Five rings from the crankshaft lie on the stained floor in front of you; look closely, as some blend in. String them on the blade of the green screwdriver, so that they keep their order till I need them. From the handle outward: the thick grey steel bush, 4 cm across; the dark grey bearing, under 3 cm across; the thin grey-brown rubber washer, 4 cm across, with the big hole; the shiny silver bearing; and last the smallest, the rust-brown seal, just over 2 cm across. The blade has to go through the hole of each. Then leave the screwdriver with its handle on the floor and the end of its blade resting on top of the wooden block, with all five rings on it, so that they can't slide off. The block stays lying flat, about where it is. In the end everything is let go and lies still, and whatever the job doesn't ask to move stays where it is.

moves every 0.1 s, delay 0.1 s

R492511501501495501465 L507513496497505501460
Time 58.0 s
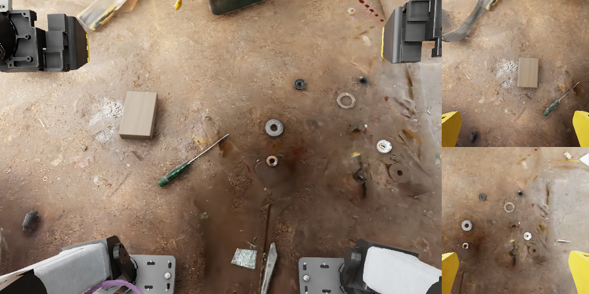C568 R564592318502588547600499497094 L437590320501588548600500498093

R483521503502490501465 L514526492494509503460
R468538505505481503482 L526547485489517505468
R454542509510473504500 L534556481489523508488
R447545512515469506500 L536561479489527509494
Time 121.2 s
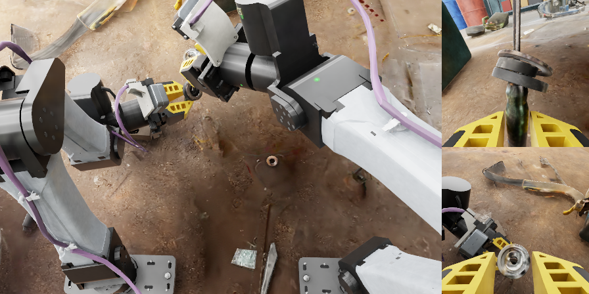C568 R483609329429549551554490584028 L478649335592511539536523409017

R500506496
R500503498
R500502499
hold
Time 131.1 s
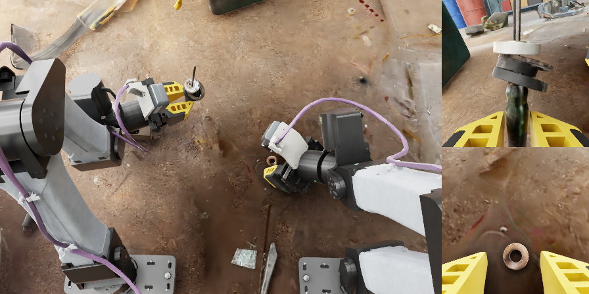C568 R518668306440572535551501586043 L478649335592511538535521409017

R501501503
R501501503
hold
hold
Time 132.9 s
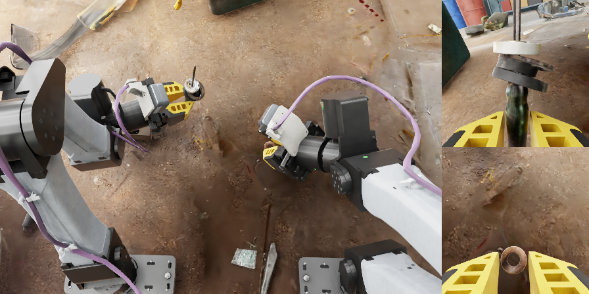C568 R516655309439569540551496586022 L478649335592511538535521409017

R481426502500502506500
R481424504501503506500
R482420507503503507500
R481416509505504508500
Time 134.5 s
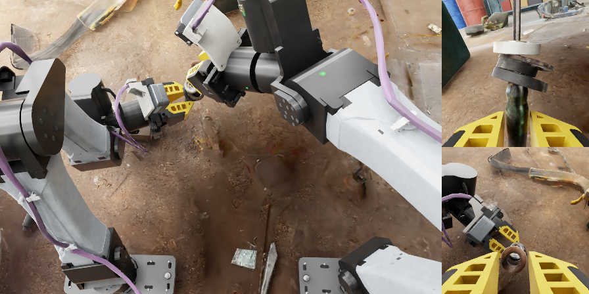C568 R485611326430555546551493586022 L478649335592511538535521409017

R498493506504503503500
R498494505503502503500
R499495505503502502500
R499495504502502502500
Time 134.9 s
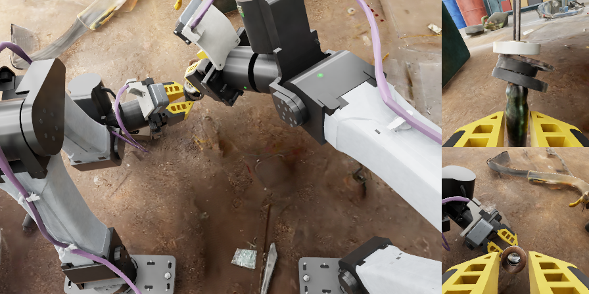C568 R485610327430553547551492585022 L478649335592511538535521409017

R499496504502502502500
R499497502
R500498501
hold
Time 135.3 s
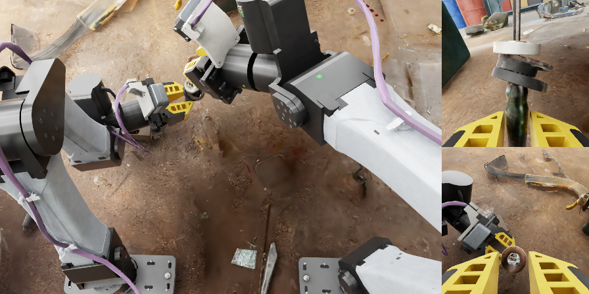C568 R484609328430552549553491584022 L478649335592511538535521409017

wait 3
R500502500
R500504501499500499500
R499507501498500498500
R499510502497500498500
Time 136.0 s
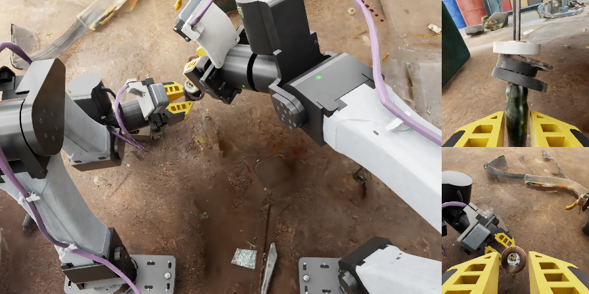C568 R484610328430551549553491584022 L478649335592511538535521409017

R498513503497500497500
R498515503496500497500
R498517503496500497500
R498518503495500497500
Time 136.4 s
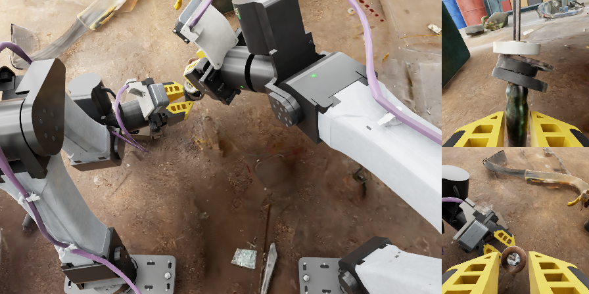C568 R484612329431554548553492584022 L478649335592511538535521409017

R497520503495500496500
R497522503494500496500
R496525504496500497500
R495527504497499498500
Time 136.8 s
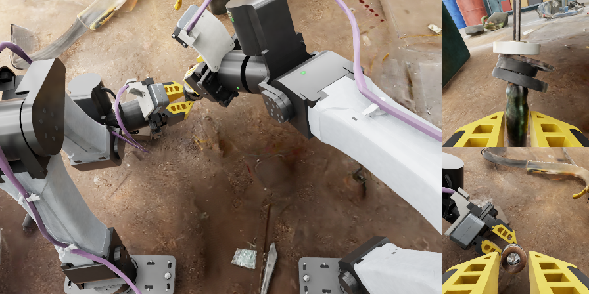C568 R483618330433558546553495584022 L478649335592511538535521409017

R494527504
R494526505
R494521504
R495517504
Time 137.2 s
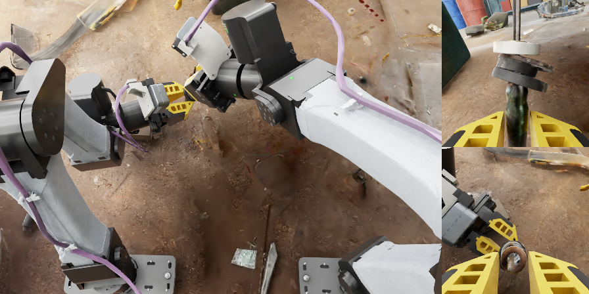C568 R482626331433560545553496585022 L478649335592511538535522409017

R497512503
R498507502
R498504501
R499504501
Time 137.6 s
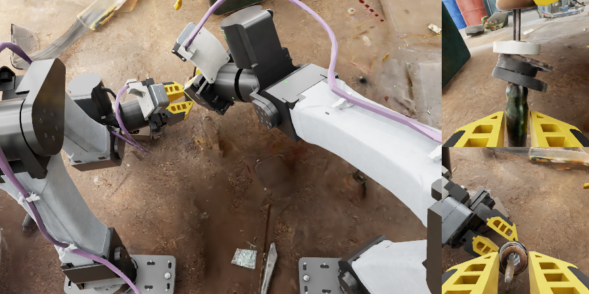C568 R481628331433559545553495585022 L478649335592511538535522409017

R499504501
R499505500
R499505500
R500504500
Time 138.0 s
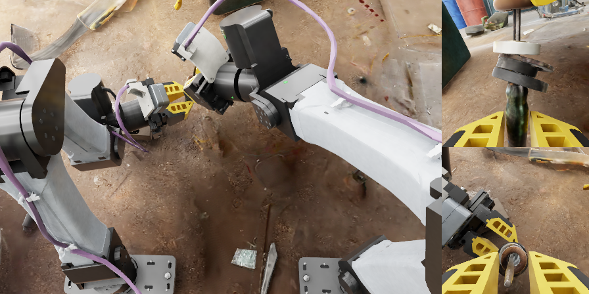C568 R481628332433559545553495585022 L478649335592511538535522409017

R500502499
hold
hold
hold
R500500499500500500529
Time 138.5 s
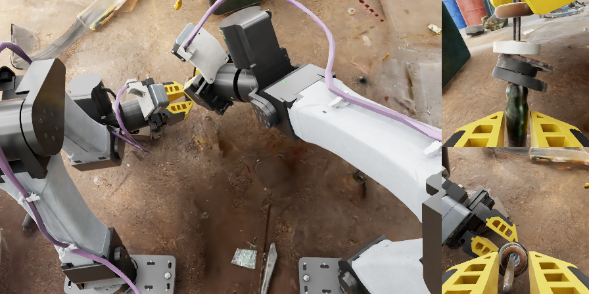C568 R481629332433559545553496585022 L478649335592511538536522409017

R500500499500500500529
R500500499500500500518
R500500500
hold
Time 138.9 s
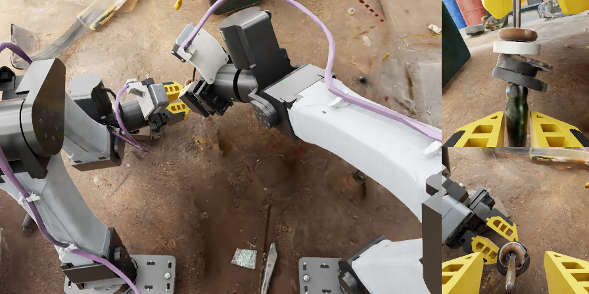C568 R481629331433560544552496585050 L478649335592511538536521409017

hold
R511500493
R523501487
R544500481
R560490481503497503500
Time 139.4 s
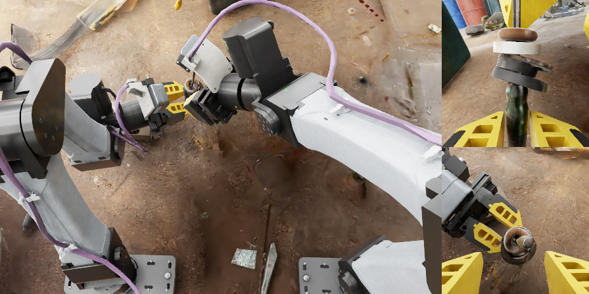C568 R484634328434562543553497585051 L478649335592511538536521409017

R561485507503486505500
R552488527501474505500
R537493538499467505500 L500500500497494501490
R526493535499463507500 L501499500494488501490
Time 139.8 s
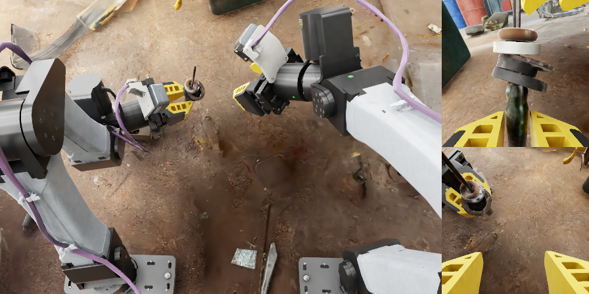C568 R506632335432561541550497587051 L478649335592511538536521409017

R517490520500464508500 L500499499489479503490
R513488511499468509500 L501499499486473504490
R509488500498475509500 L498499502484469505490
R507490494496481508500 L495503505481466505490
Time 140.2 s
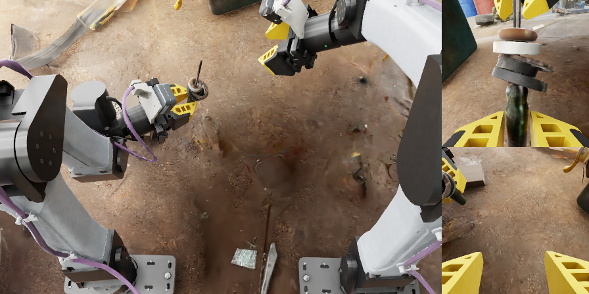C568 R514633351422559521524496597051 L480646333585516550548515414017

R504491487495488507500 L491510506478464504490
R502490486495493507500 L489515504476462504490
R501490487495496507500 L486519503475461505490
R501489491495497507500 L484520501475461506490
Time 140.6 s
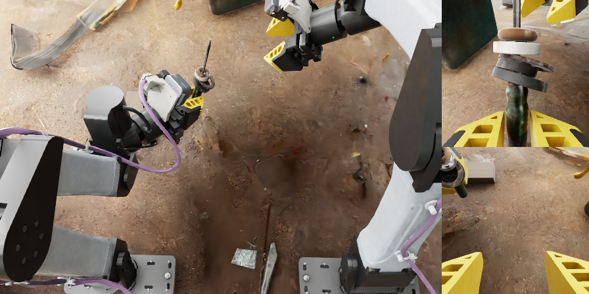C568 R515633351420559512512496599051 L483643333569527567569506428017

R501490493495498506500 L482521500475460506490
R502490494495499506500 L480522500476460507490
R502492495496500505500 L479518502477459508490
R501496495496500504500 L479511505480459508490
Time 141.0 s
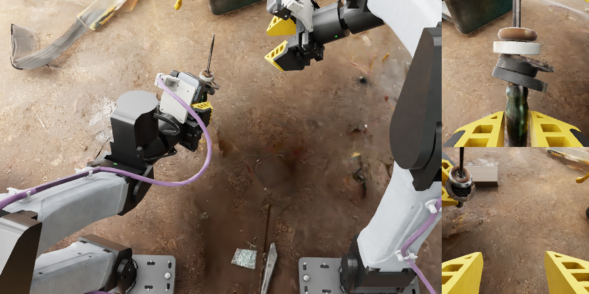C568 R515631350418557511511497599051 L484646330550544575584496446017

R499498496497500502500 L478507504482459508490
R499499498 L478506502483459509490
L477508499483459508490
L478511497483459508490
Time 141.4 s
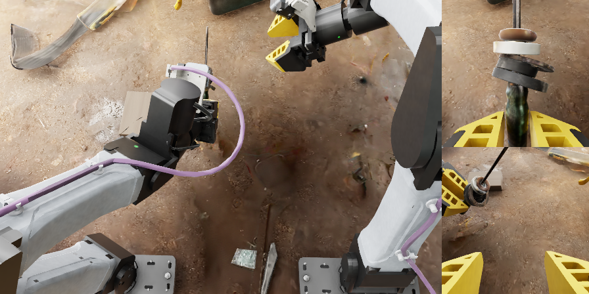C568 R515630348416554509511500599051 L485647331521563575597493479017

L477515494483460505490
L478516491484460502490
L479514490486461500490
L482513490487461499490
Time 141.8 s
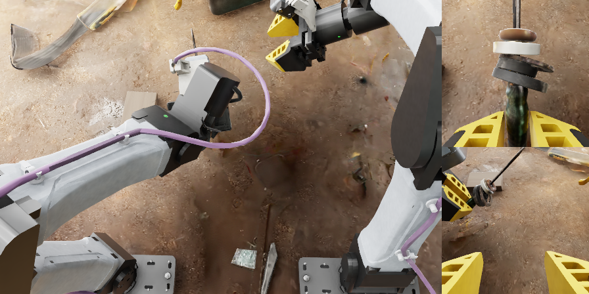C568 R515630348416554509511501599051 L485649330499576565599490513017

L483513490487462499490
L484513490487463499490
L483513489486464500490
L484514487486464500490
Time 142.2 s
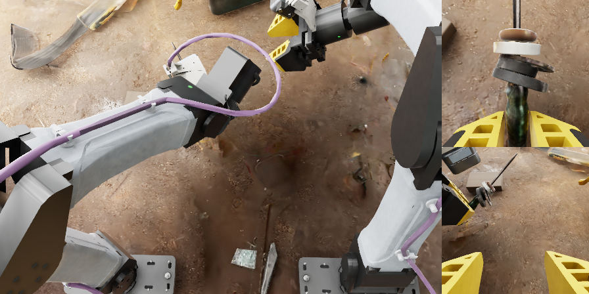C568 R515630348416554509511501599051 L485651329487585551587486546017

L485515486485465499490
L486516484484466499490
L485515484483467499490
L483515484483468500490
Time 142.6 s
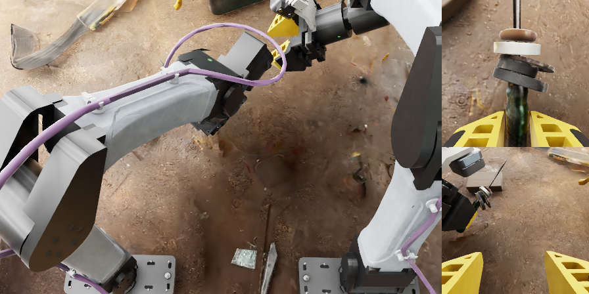C568 R515630348416554509511501599051 L487654329482592536567485573017

L483514484484471501490
L483514483484474501490
L483513483485478503490
L484512483486481503490
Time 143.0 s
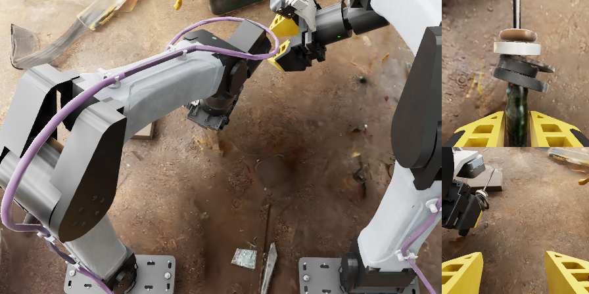C568 R515630348416554509511501599051 L487656328483596520544489589017

L484510484488486505490
L484509485489489506490
L483508487490493508490
L483508488491496508490
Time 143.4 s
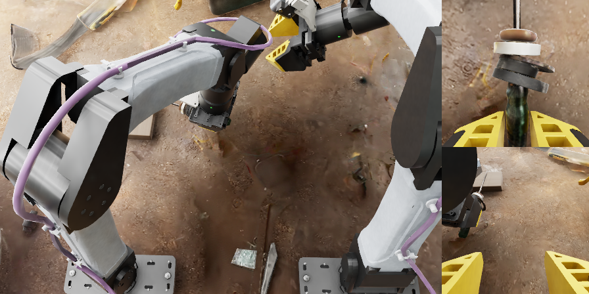C568 R515630349416554509511500599051 L487657327485598513532492595017

L482508488492498509490
L482507488492499509490
L482507488492499510490
L483506490493499509490
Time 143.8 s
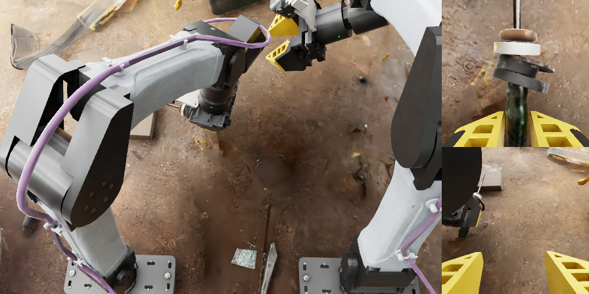C568 R515630349416554509511500599051 L487657326486598511529494596017

L486503492495500508490
L490499495498500506490
L493498498500500504490
L496499500
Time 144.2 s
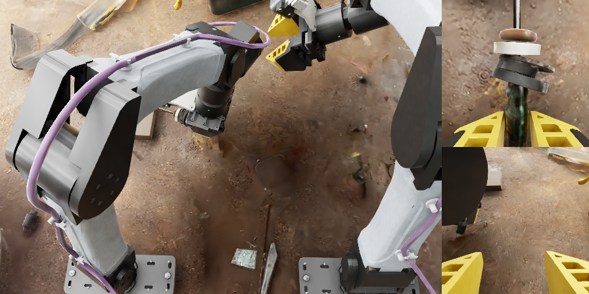C568 R515630349417554509511500599051 L484659324479598505528501596017

hold
hold
hold
hold
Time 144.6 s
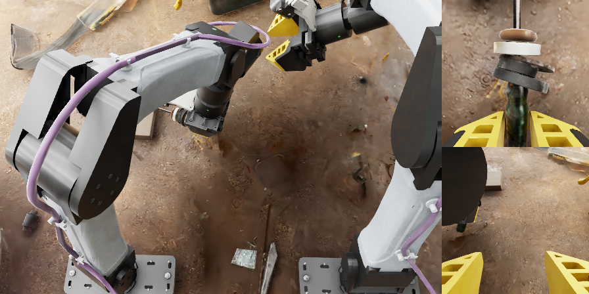C568 R515630349417554509511500599051 L483659324477597505528502596017

hold
L502506500499500498490
L502512500499500496490
L503517499498500495490
L504522499498501493490
L507524497497501493490
L509523496498502493490
L512520497498502494490
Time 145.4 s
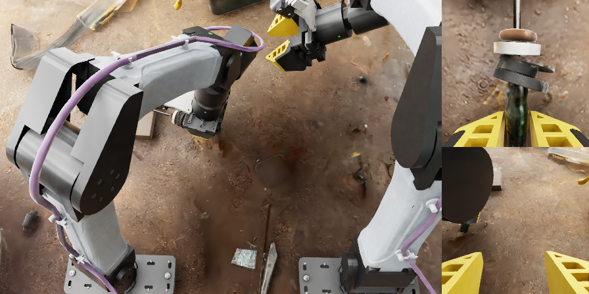C568 R515630349417554509511500599051 L482662324479598504526502597017

L513518496499502495490
L513515496499502495490
L512513495499502495490
L511511495498502496490
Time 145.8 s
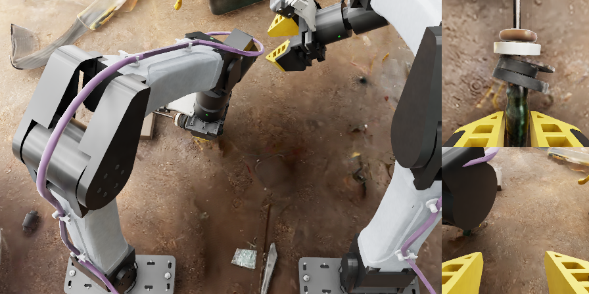C568 R515630349417554509511500599051 L483665325481598504526501597017

L510511494498502496490
L510510494498502496490
L510509495498502496490
L509508494498502496490
